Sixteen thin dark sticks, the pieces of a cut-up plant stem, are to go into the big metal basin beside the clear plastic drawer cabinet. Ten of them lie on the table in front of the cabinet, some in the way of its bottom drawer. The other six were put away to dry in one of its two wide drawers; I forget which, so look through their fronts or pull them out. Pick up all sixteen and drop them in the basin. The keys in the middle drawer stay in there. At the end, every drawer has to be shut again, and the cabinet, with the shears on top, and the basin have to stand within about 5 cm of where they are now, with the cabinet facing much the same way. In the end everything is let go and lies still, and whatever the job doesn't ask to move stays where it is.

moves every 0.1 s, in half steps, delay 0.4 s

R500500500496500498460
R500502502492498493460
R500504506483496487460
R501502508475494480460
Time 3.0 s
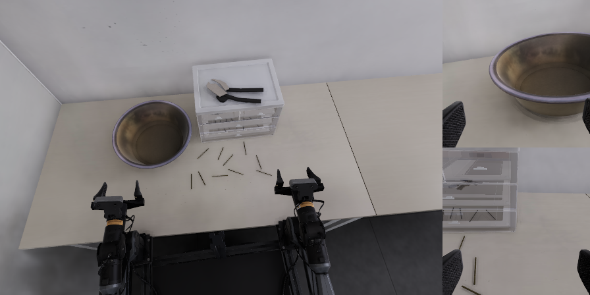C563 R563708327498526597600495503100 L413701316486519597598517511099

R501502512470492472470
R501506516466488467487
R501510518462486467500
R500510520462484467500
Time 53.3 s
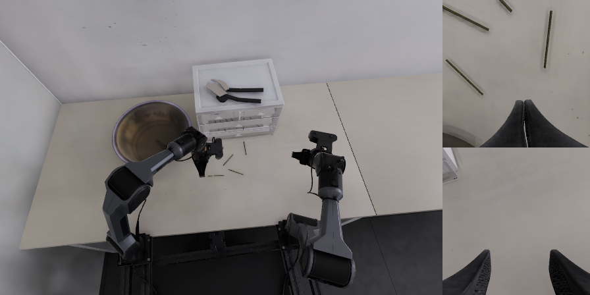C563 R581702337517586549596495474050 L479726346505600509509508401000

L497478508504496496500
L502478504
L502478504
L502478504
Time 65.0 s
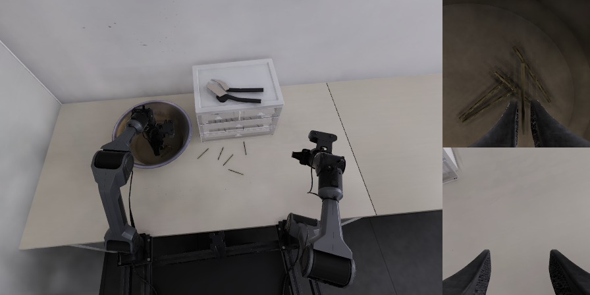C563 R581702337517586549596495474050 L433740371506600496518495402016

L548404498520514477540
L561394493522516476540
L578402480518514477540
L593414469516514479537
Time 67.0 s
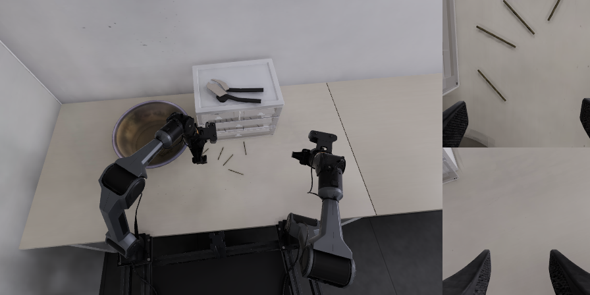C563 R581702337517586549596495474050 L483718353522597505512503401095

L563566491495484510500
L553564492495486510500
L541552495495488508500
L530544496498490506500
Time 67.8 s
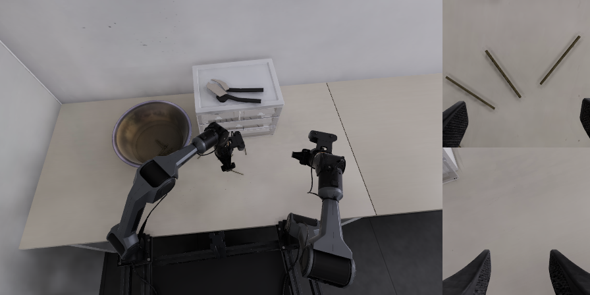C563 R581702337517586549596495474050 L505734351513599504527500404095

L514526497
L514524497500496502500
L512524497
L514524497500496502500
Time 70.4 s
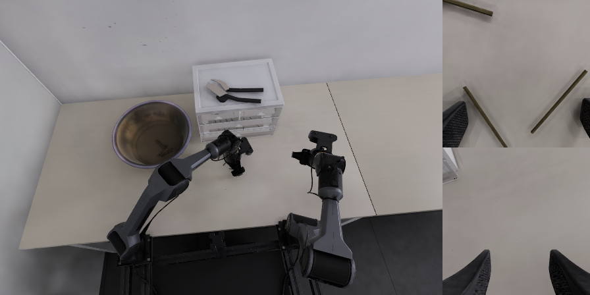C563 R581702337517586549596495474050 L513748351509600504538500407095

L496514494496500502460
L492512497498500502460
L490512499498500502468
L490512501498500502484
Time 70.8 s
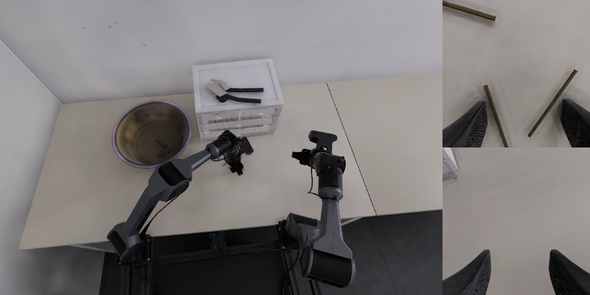C563 R581702337517586549596495474050 L513748352509599505538501407055

L490512499498500502493
L490512499498500504493
L490512501498498504493
L490498499
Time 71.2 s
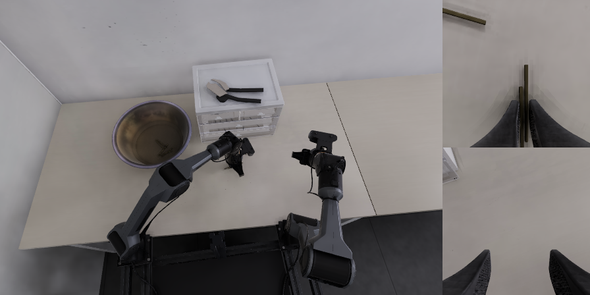C563 R581702337517586549596495474050 L514748351510599505537501407008

L490486499
L476456502500496502494
L465426507502494498494
L443396512504488494494
L434370517509484491494
L422368522511480489494
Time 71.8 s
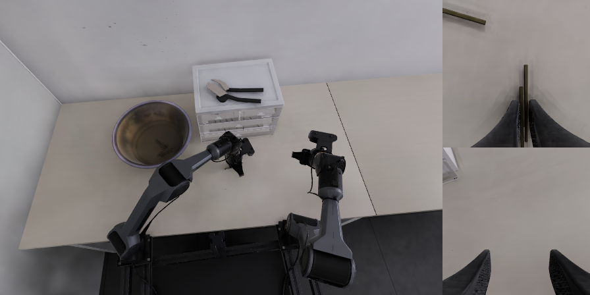C563 R581702337517586549596495474050 L514748351510599505538501407007

L412374523511478489494
L414398519509478491494
L423416516509480493494
L431426513507482492494
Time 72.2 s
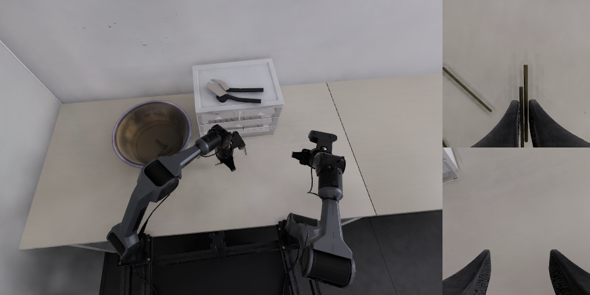C563 R581702337517586549596495474050 L503736353510599506544501410007

L457444507504490494494
L455446507504490496494
L445448508506488496494
L435444509506486496494
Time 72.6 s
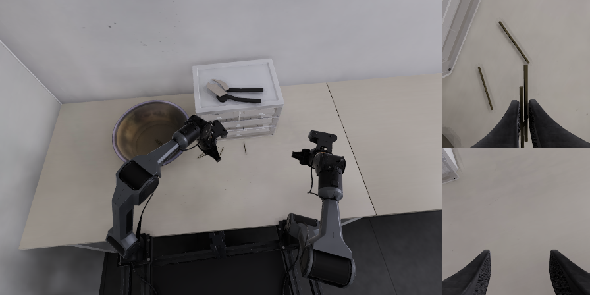C563 R581702337517586549596495474050 L488723357511599511555503417007

L453450508506490496494
L449456508504490498494
L439462509504488500494
L427464512504486502494
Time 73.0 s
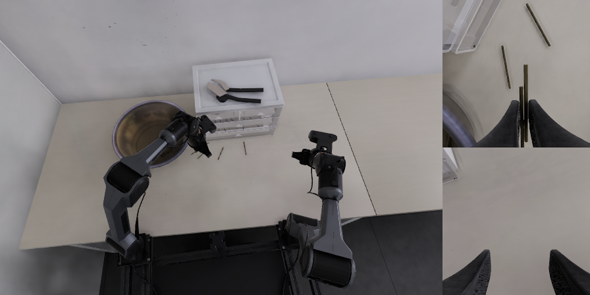C563 R581702337517586549596495474050 L478719360511599513562503422007

L447466510504490500494
L447476508502492500494
L441488509500490500494
L431494513496488502494
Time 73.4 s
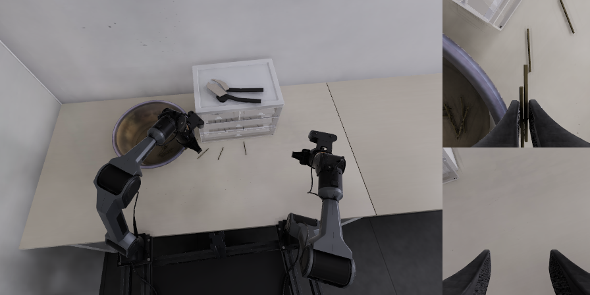C563 R581702337517586549596495474050 L468716362510598515569504428007

L453488510498492500494
L457500509496492500494
L455516511492492499494
L445530512488490499494
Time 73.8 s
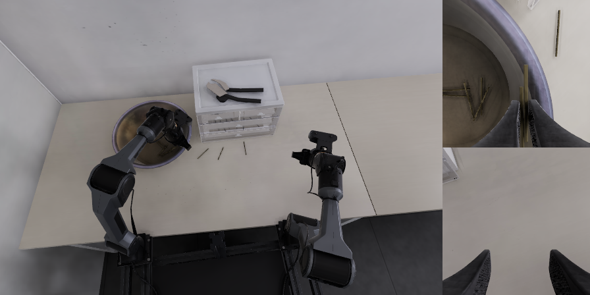C563 R581702337517586549596495474050 L456717365506599514574504433007

L461518507492492497494
L469524508492494497494
L473530510490494497494
L473538510488494497494
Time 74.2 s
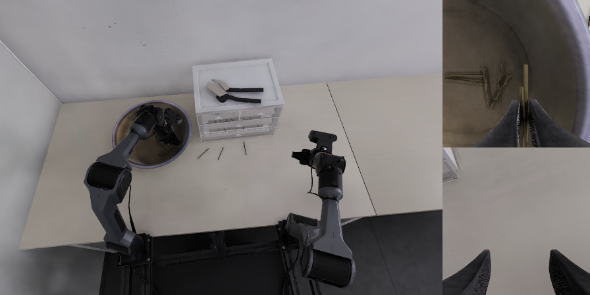C563 R581702337517586549596495474050 L446721368504599511579503438007

L477528512492494497494
L485516515498494498494
L495510516500496496494
L499506516
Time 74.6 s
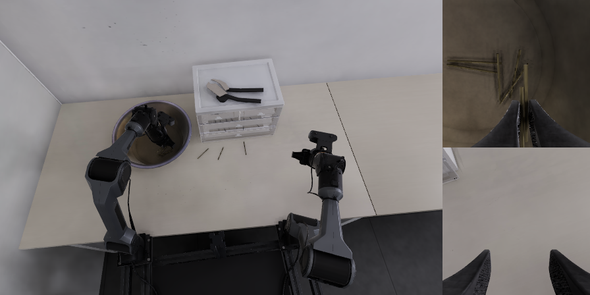C563 R581702337517586549596495474050 L438729368504600503582499443007

L501504518502498496494
L503500518
L505496516504500496494
L507494519504500496494
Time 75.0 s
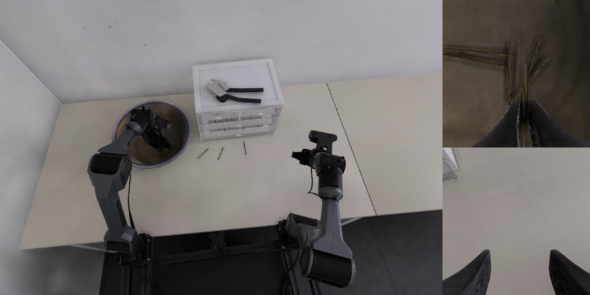C563 R581702337517586549596495474050 L433736368503600496584495447007

L507494519
L507494519504500498494
L507488517
L509482517506500496494
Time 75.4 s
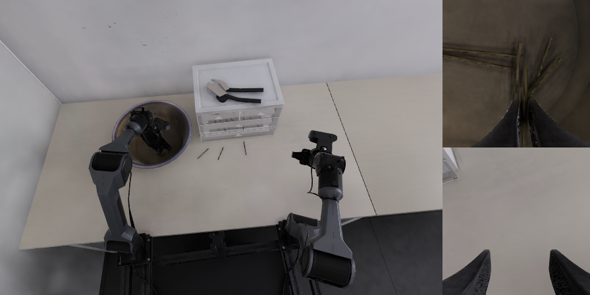C563 R581702337517586549596495474050 L432740368504600494585494448007

L509478517506500496494
L509478517506500496494
L511478517506502496494
L513478515508502497494
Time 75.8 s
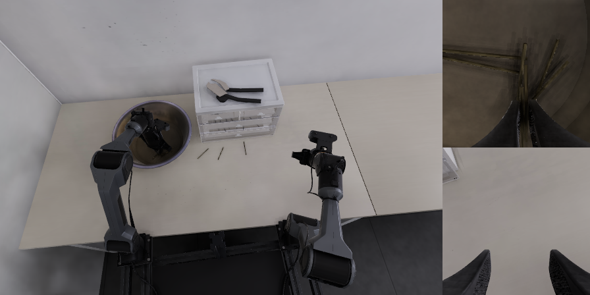C563 R581702337517586549596495474050 L431742369504600492586493449007

L511482513506502498494
L507486509
L506488504
L504490502
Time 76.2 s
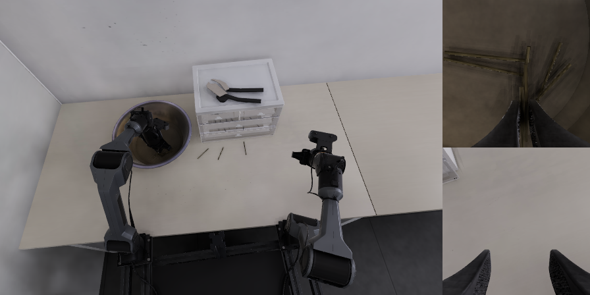C563 R581702337517586549596495474050 L431742370504600493586493449007

L504494500
hold
hold
hold
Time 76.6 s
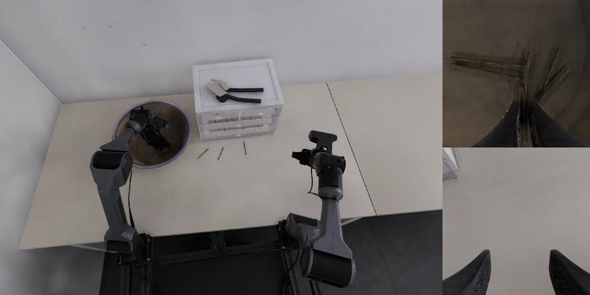C563 R581702337517586549596495474050 L432740371505600495586493449007

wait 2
L500500500500500500522
L500498500500500500522
L506488498502496500515
L514480499504494498500
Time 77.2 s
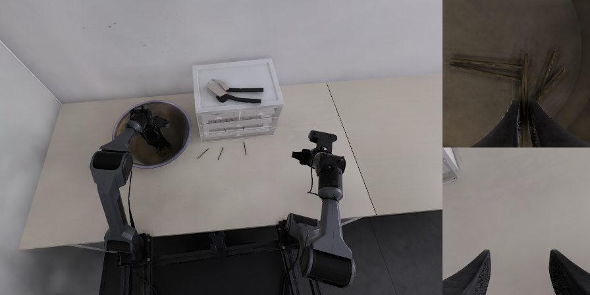C563 R581702337517586549596495474050 L432740371505600496585494448007

L537452495508488497500
L553430492510482495500
L573412486513474491494
L586404481515472489494
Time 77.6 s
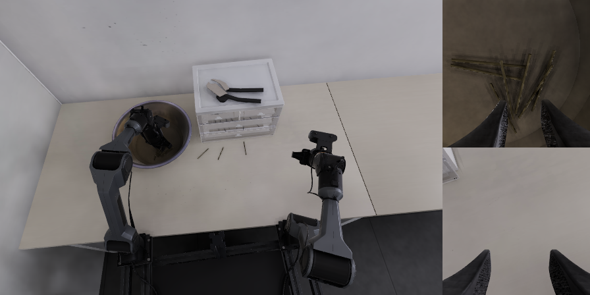C563 R581702337517586549596495474050 L433739371505600497586494449028

L598408478517470489500
L606416478517468491500
L600442480515472493500
L587464487514474497500
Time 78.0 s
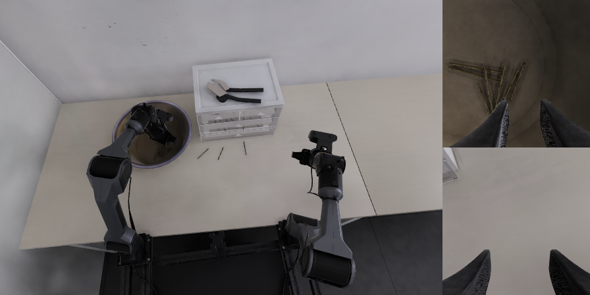C563 R581702337517586549596495474050 L442726372508599507590496456024

L577476492514478499500
L554484500512484499500
L556492504514484501500
L564502505516484501500
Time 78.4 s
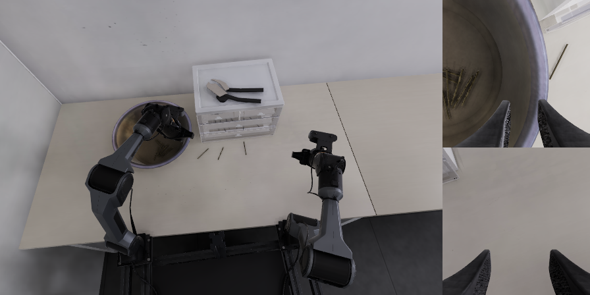C563 R581702337517586549596495474050 L460712368511598517595494470023

L578508506518482501500
L562512505514486501500
L560522507512488503500
L563530509514486505500
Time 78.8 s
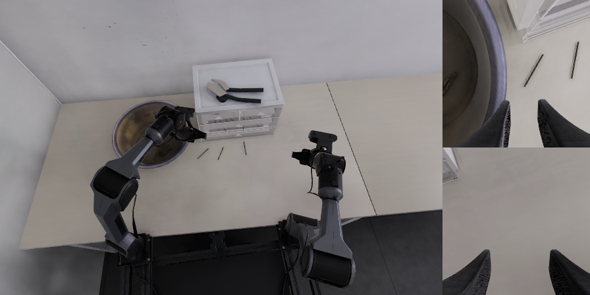C563 R581702337517586549596495474050 L471710366509597525597496478023

L573534512516486505500
L559530511512488503500
L559530513514488503500
L563534517516488503500
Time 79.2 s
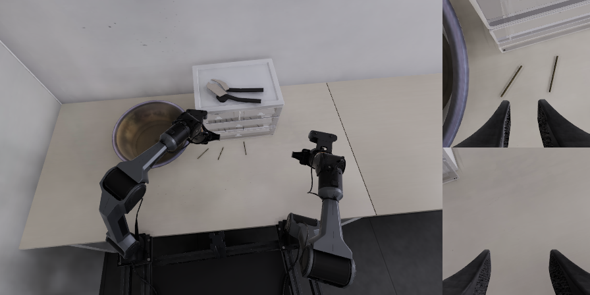C563 R581702337517586549596495474050 L482711366506594533599499485023

L573540520518486505500
L557534514514490503500
L553538514514490503500
L555542518514488505500
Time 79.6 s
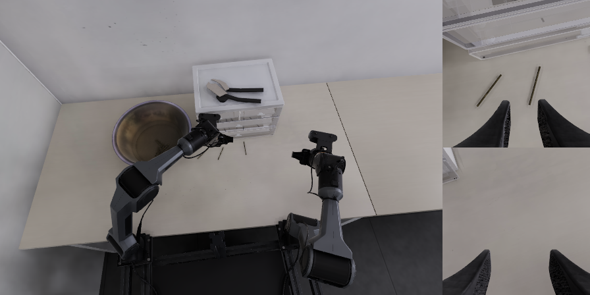C563 R581702337517586549596495474050 L493715366502592540600502491023

L562548523518486505500
L547542514514490505500
L541548513512490505500
L541556517514490505500
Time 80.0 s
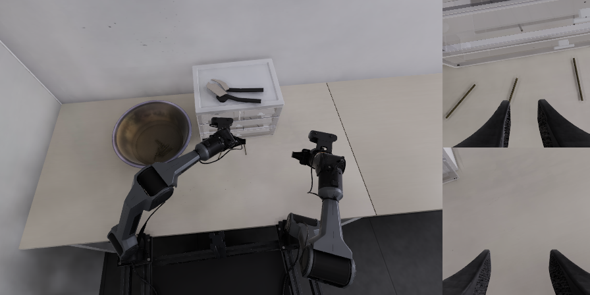C563 R581702337517586549596495474050 L505720368499588547600503496023

L543560519516488505500
L533554513512490505500
L525548510510492505500
L517540511510494503500
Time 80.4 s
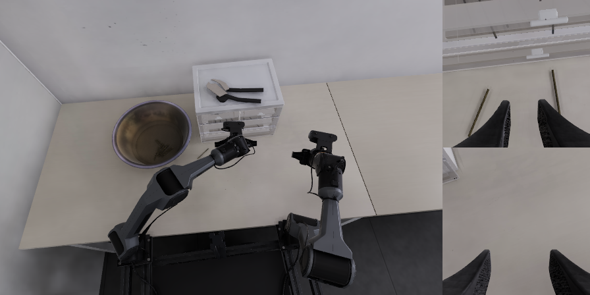C563 R581702337517586549596495474050 L515727370497584554600503501023

L511536513508494503500
L509532511508494505500
L507528509506496504500
L504526506506496504500
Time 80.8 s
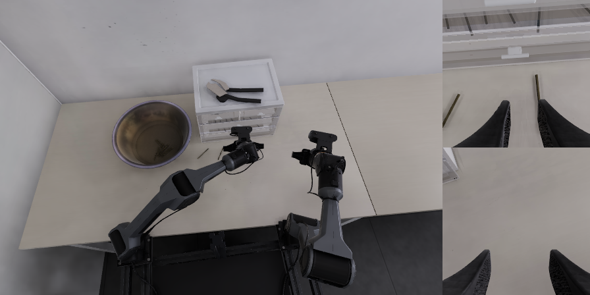C563 R581702337517586549596495474050 L522735372494581559600503505023

L502524504504496504500
L502522506504496504500
L502522506504496504500
L500520504504496504500
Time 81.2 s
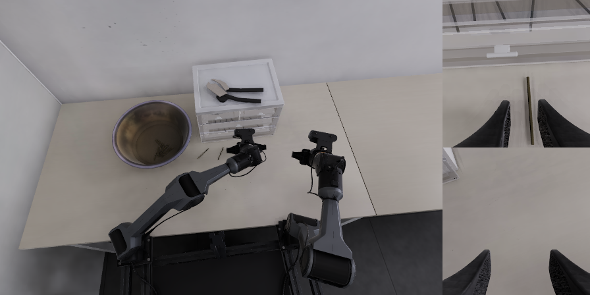C563 R581702337517586549596495474050 L525739373494579561600503507023

L496516504504496504500
L494512504
L492510503
L492508503
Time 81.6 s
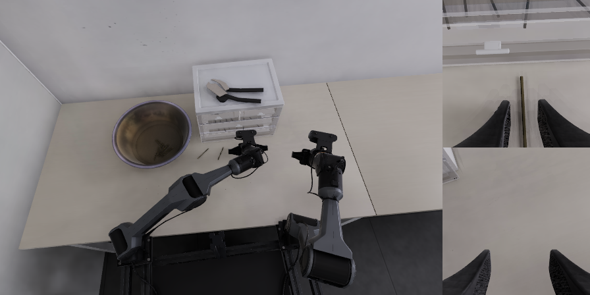C563 R581702337517586549596495474050 L527742373493578563600503508023

L492508503
L492508503
L492508501
L496506502
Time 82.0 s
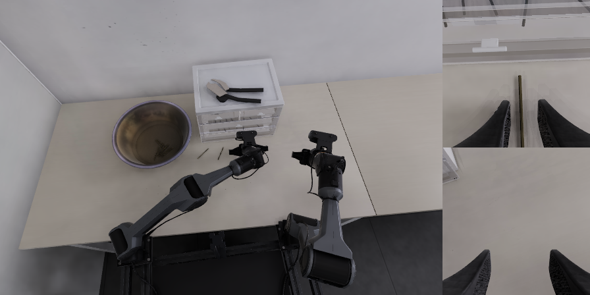C563 R581702337517586549596495474050 L527742373493577563600503508023

L498504500
L498504500
hold
hold
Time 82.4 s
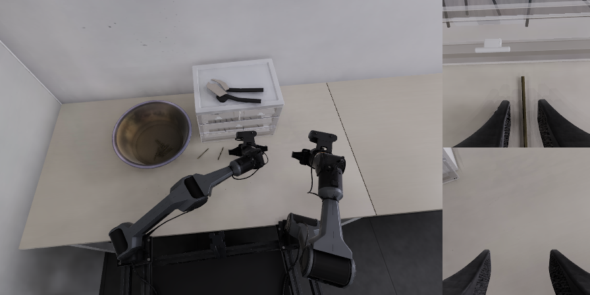C563 R581702337517586549596495474050 L526743374491577564600504509023

hold
L502510506
L503522510500504500500
L501524510
L501520508
L502514506
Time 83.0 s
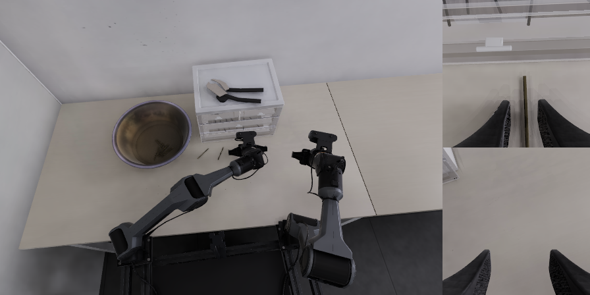C563 R581702337517586549596495474050 L526744374491577564599504509023

L502510506
L502514506
L500516506
L500516504500500500478
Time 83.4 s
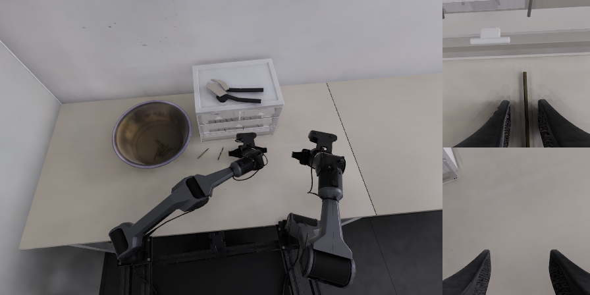C563 R581702337517586549596495474050 L526747374490577563599505509023

L498516504498500500478
L496514502498500500492
L496514502
L496516502
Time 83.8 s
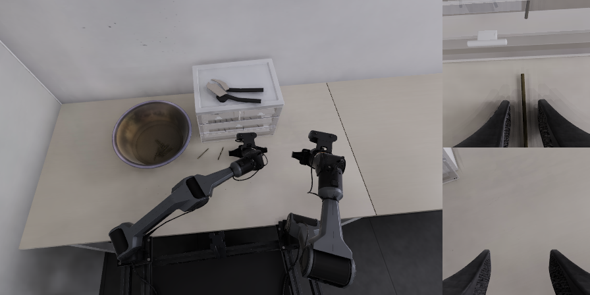C563 R581702337517586549596495474050 L527747374491576564600505508016

L496514502
L496500502
L496488502
L483458489496500502498
L470428476492500501498
L449398464488502501498
L437374459488504497497
L420372468486504497497
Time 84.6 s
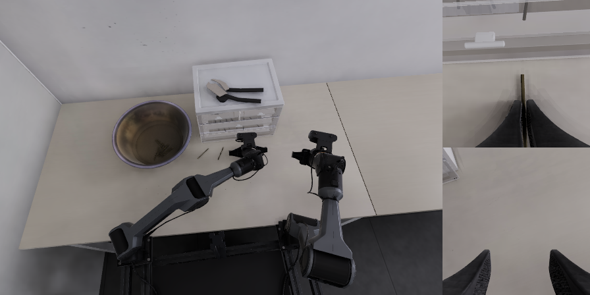C563 R581702337517586549596495474050 L526747374491576564600505508003

L410380477484506495497
L413404489484506497497
L420422498486506497497
L428434500488506497497
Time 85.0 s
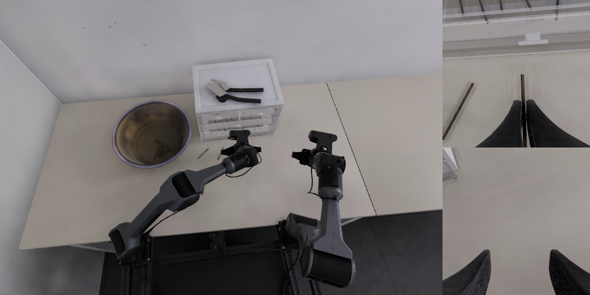C563 R581702337517586549596495474050 L516735368488581557599509508004

L452450498492506497497
L450454500492506497497
L440454501490504497497
L428450500488506497497
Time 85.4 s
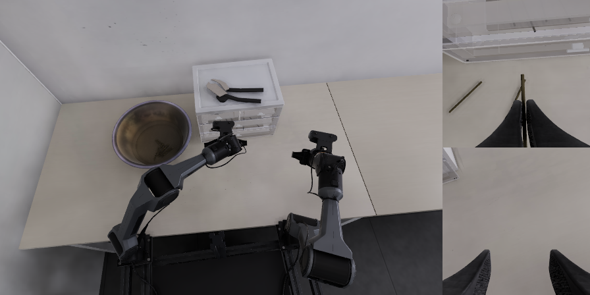C563 R581702337517586549596495474050 L501721367489587549599509506004

L444454502492504497497
L442458499492504497497
L434462497490506497497
L424462494488506497497
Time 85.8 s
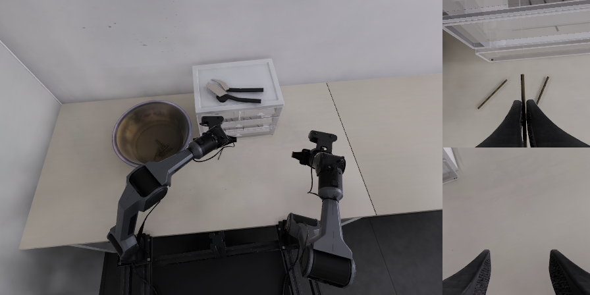C563 R581702337517586549596495474050 L491717367491590543600509504004

L440466497492506499497
L440474497492506499497
L432480497490506497497
L422484496490508497497
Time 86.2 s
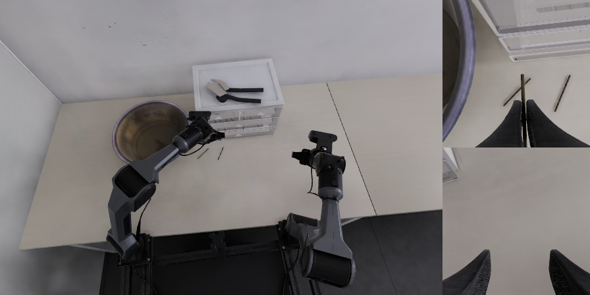C563 R581702337517586549596495474050 L480713369492592538600507502004

L442482499494506498497
L446492502494506496497
L442502503492508495497
L431510505490508493497
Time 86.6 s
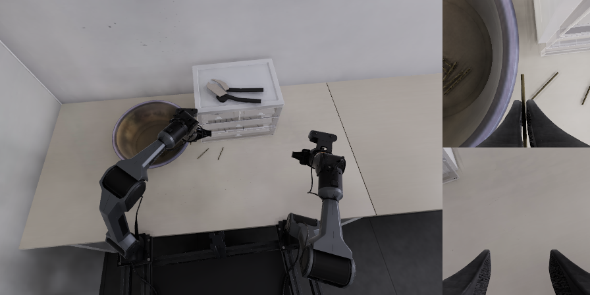C563 R581702337517586549596495474050 L468712369492595531600508500004

L451502506494506496497
L457508509496508494497
L455520511496508494497
L447534510494508494497
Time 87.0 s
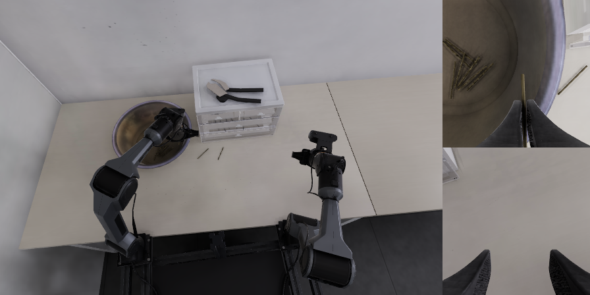C563 R581702337517586549596495474050 L456714369493597524600508498004

L459524511496506494497
L465534511496508494497
L467544511496508494497
L465550511496508494497
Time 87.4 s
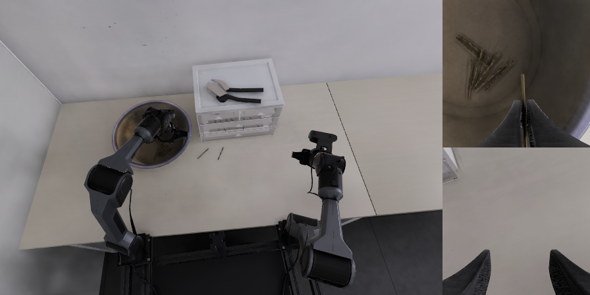C563 R581702337517586549596495474050 L446719369496598519600505496004

L471542512496506494497
L479532510498506494497
L487526511500506494497
L491522509502504496497
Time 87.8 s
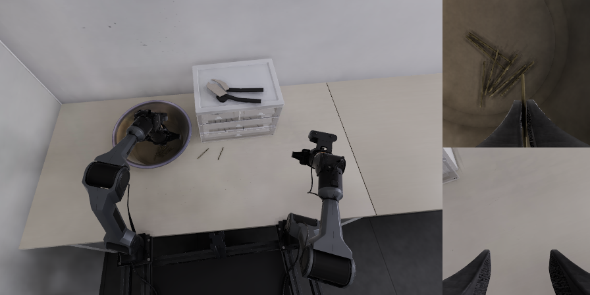C563 R581702337517586549596495474050 L438727370499599514600502494004

L493520510
L497514508502504496497
L497510508502504496497
L497508508
